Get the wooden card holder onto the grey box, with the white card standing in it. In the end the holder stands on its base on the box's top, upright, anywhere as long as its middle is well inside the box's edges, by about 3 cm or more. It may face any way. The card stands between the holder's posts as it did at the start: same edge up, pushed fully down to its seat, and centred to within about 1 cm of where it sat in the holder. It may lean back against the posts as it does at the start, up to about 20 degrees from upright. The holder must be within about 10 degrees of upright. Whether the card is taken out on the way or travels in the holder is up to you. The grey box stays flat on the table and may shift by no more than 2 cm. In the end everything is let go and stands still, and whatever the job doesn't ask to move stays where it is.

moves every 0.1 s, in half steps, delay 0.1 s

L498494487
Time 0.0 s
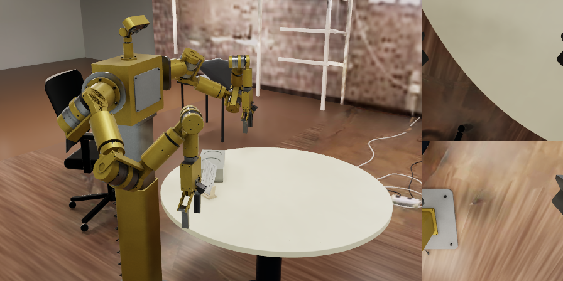C520 R480698578500600500467500406091e434646558 L546695809504600500467502406091e532649852

L497492475
L493484451499504502500e524466477
L489478434499506502500e531456470
L490470418497510501500
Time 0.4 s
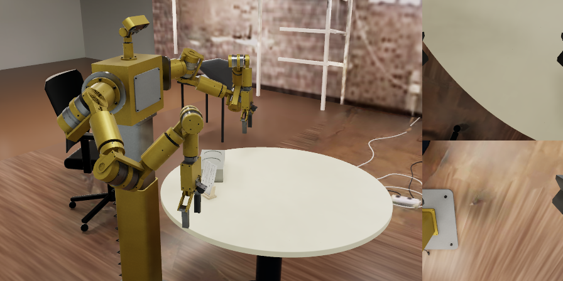C520 R481698578500600500467500406091e434646558 L544693801504600500466501406091e535645847

L481468398493514500500
L472470386490520501500e526460431
L466474385489524503500e520456437
L464476391490522501500
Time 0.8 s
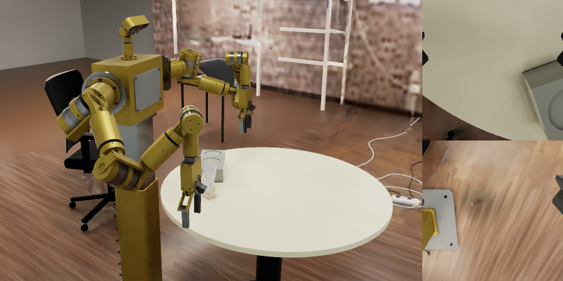C520 R481698578500600500467500406091e434646558 L540687780502600493457495410091e540638833

L458478386490522501500
L452482388490522501500
L448486387488522500500
L444490390488522500500
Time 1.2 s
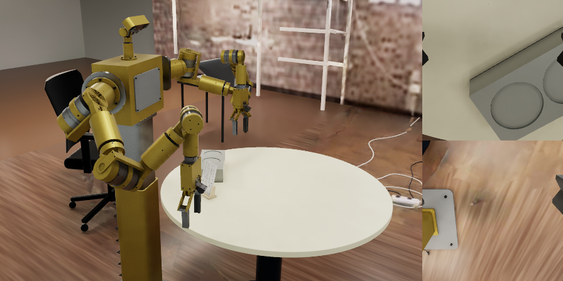C520 R481698578500600500467500406091e434646558 L531682756500599484444487418091e541634817

L439494394491522499500
L435496396489522498500
L432500397489522498500
L430504400489522498500
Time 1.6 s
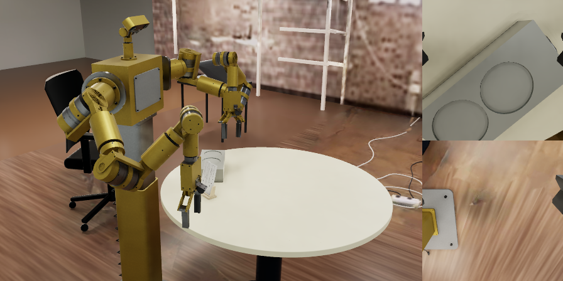C520 R481698578500600500467500406091e434646558 L519681732499597475432481429091e537634801

L426508402489522498500
L423512412492518497500
L421516418494516499500
L434516435496510500500
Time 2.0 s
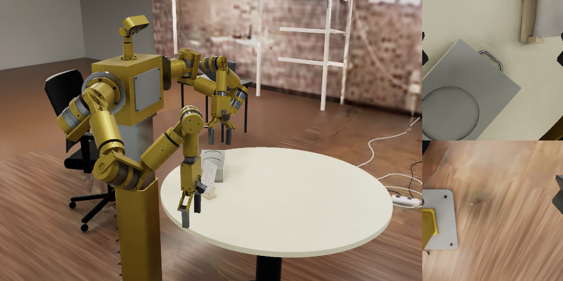C520 R481698578500600500467500406091e434646558 L504681711497594467423477440091e531634788

L445516452500506500500
L458514469
L471510482
L486506492
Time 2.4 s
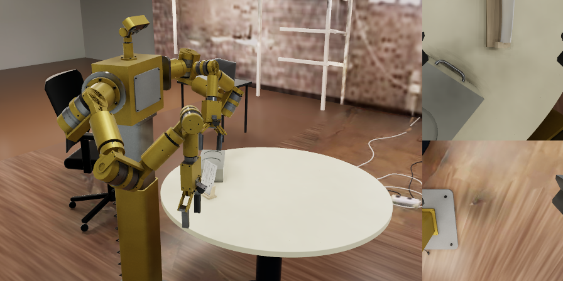C520 R481698578500600500467500406091e434646558 L494684702496594466421476443091e526634780

L496504500
hold
hold
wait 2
L496508500500500500467
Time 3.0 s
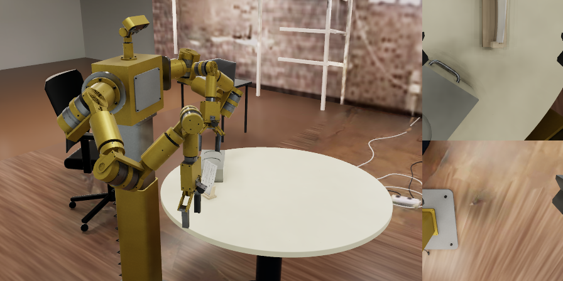C520 R481698578500600500467500406091e434646558 L493684701496594466421476443091e525635779

L491514499500500500467
L488528500500500500477
L485538498500500500495
L482552498
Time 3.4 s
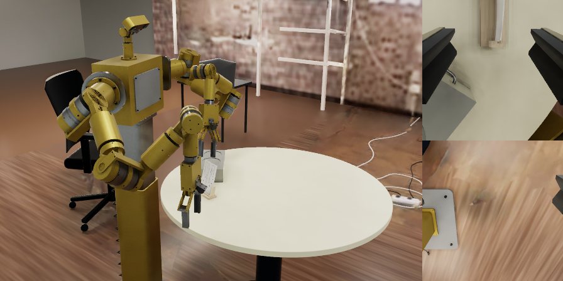C520 R481698578500600500467500406091e434646558 L491688700496594466421476443056e524638779

L480562497
L480564497
L483564497e490528508
L488554497e493520507
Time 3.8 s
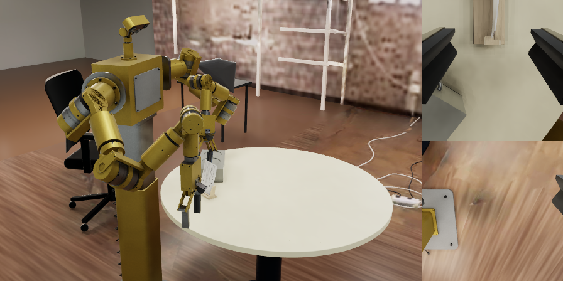C520 R481698578500600500467500406091e434646558 L487700699496594466421476444056e521645781

L493544500
L496530500
L497522501
L497512501
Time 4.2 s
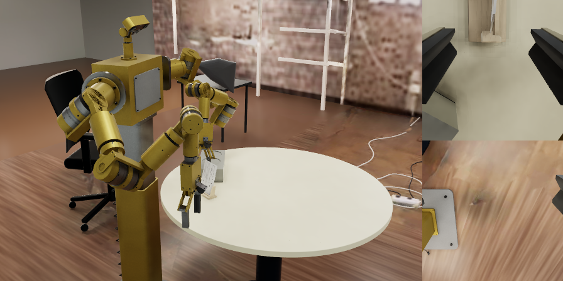C520 R481698578500600500467500406091e434646558 L485708698496594466421476444056e520648782

L499504502
hold
hold
L500506500501500498493
L501512498501500498493
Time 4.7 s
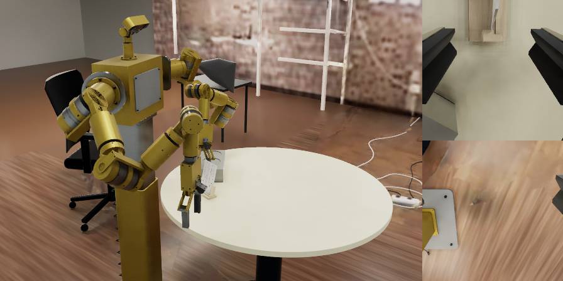C520 R481698578500600500467500406091e434646558 L485709698496594466421476443055e519649782

L499520497500502500486
L498528496502502501490
L498524499502500501490
L497516501500500500495
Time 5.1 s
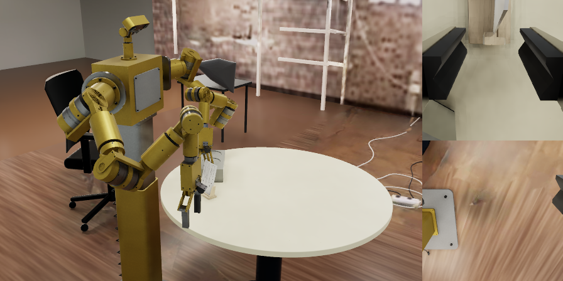C520 R481698578500600500467500406091e434646558 L485713697496594467421476444040e519651783

L497508501500500500481
L500502500500500500483
L500500500500500500479
L500502500500500500489
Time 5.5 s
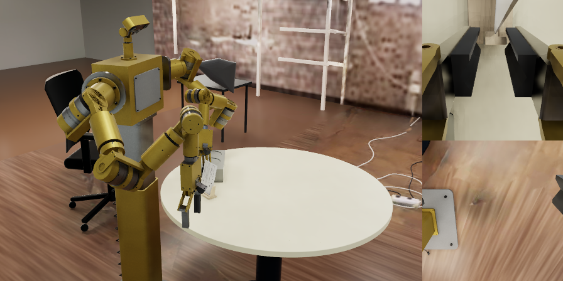C520 R481698578500600500467500406091e434646558 L485715697496594466421476444017e518652783

L500502500500500500494
hold
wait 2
L502490501500500500504
L502480501
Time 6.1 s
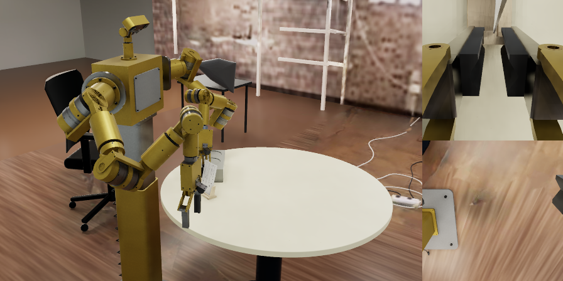C520 R481698578500600500467500406091e434646558 L485715697496594466421476444013e518651783

L500462500
L500448500
L502436501
L501428506e516450482
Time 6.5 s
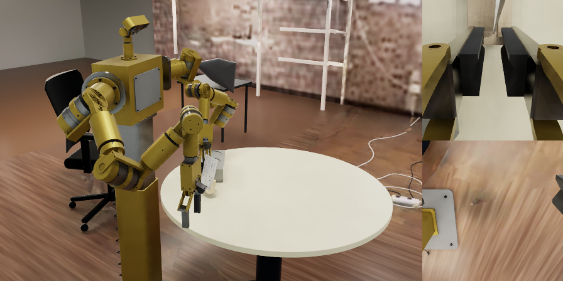C520 R481698578500600500467500406091e434646558 L485707698496594467421477443013e520647781

L502436508e517454487
L506448513
L504466512
L504480509
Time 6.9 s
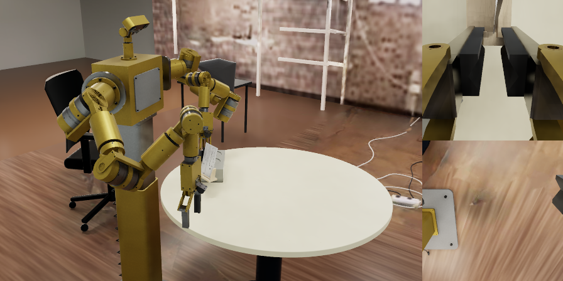C520 R481698578500600500467500406091e434646558 L485695701496594467421476444013e523640779

L501490506
hold
hold
hold
